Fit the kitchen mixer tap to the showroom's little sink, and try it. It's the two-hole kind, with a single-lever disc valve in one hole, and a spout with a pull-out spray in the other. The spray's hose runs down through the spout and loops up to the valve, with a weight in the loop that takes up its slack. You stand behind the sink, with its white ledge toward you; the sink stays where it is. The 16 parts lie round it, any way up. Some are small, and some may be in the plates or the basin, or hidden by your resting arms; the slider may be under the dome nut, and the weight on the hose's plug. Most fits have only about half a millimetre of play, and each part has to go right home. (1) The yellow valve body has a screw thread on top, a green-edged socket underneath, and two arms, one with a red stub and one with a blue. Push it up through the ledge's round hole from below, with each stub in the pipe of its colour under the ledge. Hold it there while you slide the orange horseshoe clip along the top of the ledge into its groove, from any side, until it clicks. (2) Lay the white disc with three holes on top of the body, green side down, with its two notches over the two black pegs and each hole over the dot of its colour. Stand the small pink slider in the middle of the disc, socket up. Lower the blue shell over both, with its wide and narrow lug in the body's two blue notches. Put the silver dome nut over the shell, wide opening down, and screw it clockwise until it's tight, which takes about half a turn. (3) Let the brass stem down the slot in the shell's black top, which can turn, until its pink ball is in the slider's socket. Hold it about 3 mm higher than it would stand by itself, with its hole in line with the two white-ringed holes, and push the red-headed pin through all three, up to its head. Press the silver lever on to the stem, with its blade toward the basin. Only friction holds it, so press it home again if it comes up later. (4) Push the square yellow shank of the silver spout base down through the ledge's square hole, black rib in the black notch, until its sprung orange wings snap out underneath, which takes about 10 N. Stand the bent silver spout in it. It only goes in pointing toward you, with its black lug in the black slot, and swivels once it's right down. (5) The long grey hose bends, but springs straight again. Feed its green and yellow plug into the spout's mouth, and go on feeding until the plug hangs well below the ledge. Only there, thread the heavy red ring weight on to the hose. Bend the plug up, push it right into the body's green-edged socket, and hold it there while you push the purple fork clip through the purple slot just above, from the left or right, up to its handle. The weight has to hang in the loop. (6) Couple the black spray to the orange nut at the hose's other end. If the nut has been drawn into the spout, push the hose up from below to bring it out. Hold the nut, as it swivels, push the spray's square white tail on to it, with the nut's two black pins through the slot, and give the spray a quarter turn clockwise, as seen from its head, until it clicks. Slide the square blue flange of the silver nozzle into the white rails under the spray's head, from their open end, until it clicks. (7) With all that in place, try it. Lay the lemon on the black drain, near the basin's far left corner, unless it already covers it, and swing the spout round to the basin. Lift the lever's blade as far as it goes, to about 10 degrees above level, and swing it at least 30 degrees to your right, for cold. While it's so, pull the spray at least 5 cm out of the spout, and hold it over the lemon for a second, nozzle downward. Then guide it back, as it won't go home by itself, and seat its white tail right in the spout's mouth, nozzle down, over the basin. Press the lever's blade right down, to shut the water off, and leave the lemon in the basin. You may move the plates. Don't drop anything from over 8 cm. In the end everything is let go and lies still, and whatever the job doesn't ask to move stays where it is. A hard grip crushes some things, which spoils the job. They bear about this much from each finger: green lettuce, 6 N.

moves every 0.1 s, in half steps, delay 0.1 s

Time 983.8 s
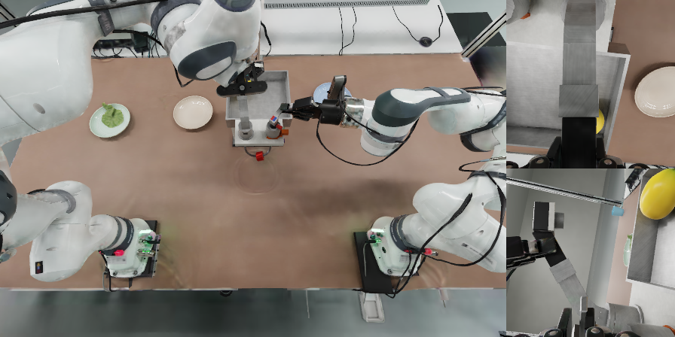C570 R520643354402513518516596521013e683636330 L488633372497592539401502489028e394568276

L498478527
L498472531
L498472531
L499466537504500505490
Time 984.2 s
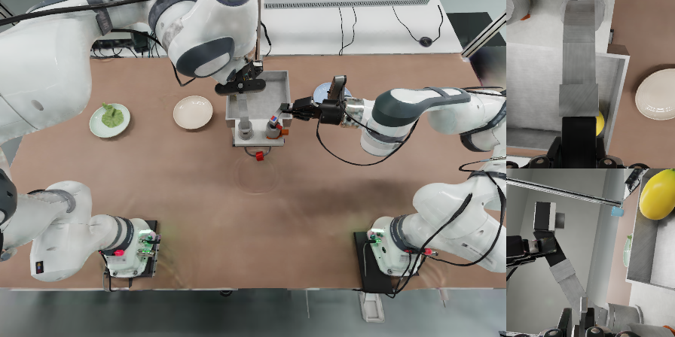C570 R520643354402513518517596521013e683636330 L488633372498593537401502489028e394568276

L498462543504500505490
L498456550504498505490
L499454556507498504490
L500456554507496504490
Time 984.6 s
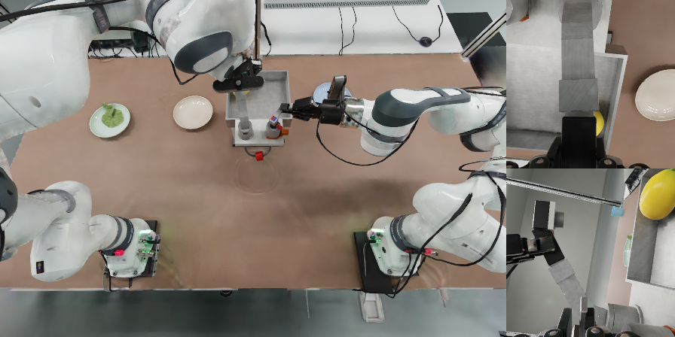C570 R520643354402513518517596521013e683636330 L487632373499593536401502490028e394568276

L504456556506498506490
L504454559506498506490
L503452565504498505490
L505450566504496505490
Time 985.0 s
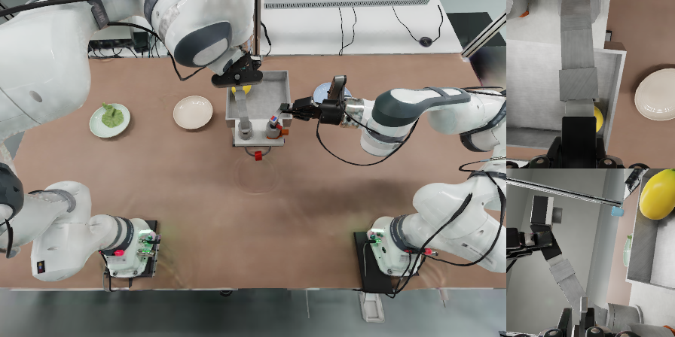C570 R520643354402513518517596521013e683636330 L487631375499594534400502490028e395568277

L503456560506496506490
L508456561506496506490
L508458561504496505490
L509458563502496504490
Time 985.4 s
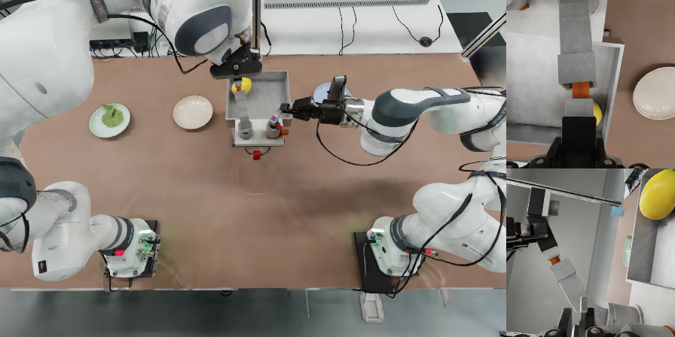C570 R520643354402513518517596521013e683636330 L486629377498595531401502490028e397569278

L507456567502498504490
L508458561504498505490
L510458562506498506490
L511458560506496506490
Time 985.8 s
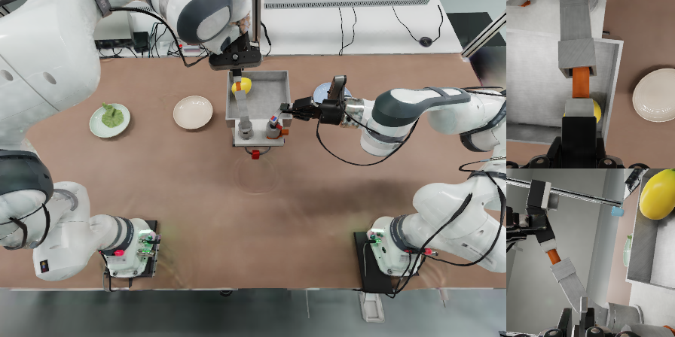C570 R520643354402513518517596521013e683636330 L486628380498596527401501490028e401571281

L511458560504496505490
L510460557507498504490
L512460558507498504490
L510460557507498504490
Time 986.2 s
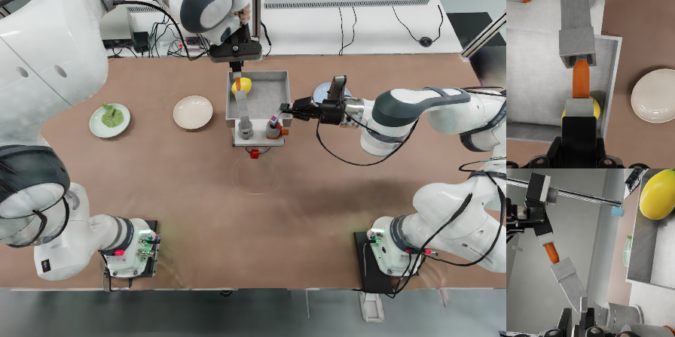C570 R520643354402513518517596521013e683636330 L485626383498597524401500489028e404573283

L509462555507498504490
L510462553508498502490
L512464547510496503490
L512468542510496503490
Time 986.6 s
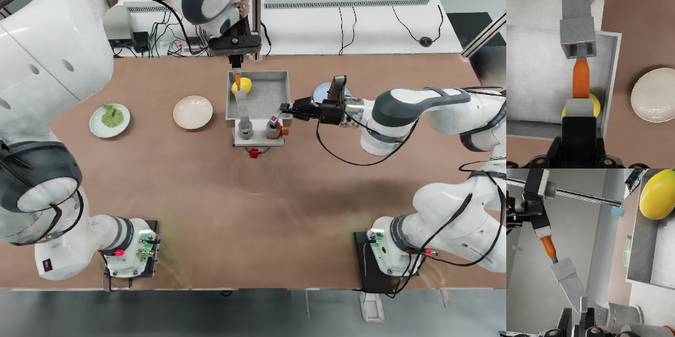C570 R520643354402513518517596521013e683636330 L485625385498598522401500489028e406575285

L511470539510498503490
L511470539510498503490
L510470538511498504490
L510470538512498503490
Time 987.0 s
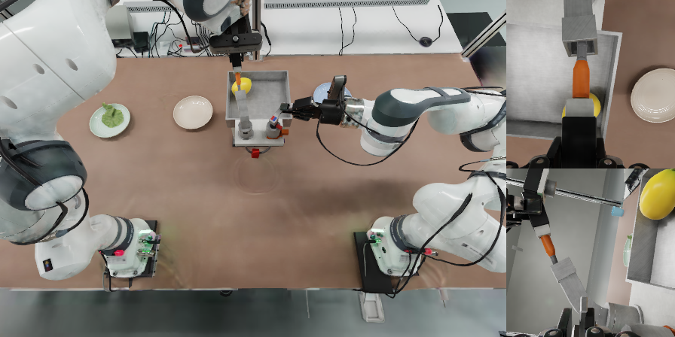C570 R520643354402513518517596521013e683636330 L486625386498598521401500489028e407575286

L508472537512498503490
L508472537512498503490
L508472537512498503490
L508472537512498503490
L508472537512498503490
L510470534512498503490
